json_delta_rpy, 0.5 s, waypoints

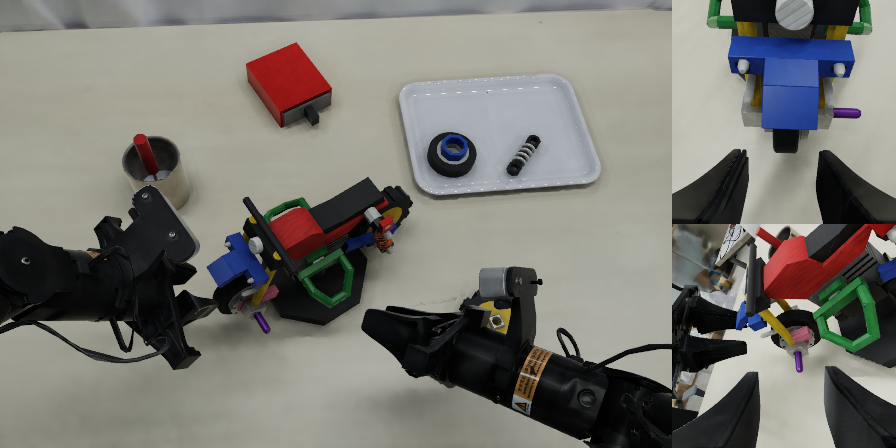R 194 -58 166, 51 78 -36, 33 -56 -76, 34. L 245 134 128, 30 -47 -83, -85 -53 -1, 40. Camera -6 20 737, 47 -5 -88, -4 -100 4

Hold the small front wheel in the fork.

{"right": {"position": {"x": 3.4, "y": 52.9, "z": -39.7}, "rotation": {"roll": -4.8, "pitch": 2.9, "yaw": 7.6}}, "left": {"position": {"x": -3.5, "y": 0.0, "z": -2.1}, "rotation": {"roll": -0.1, "pitch": 0.4, "yaw": -0.2}, "grip": 0.39}}
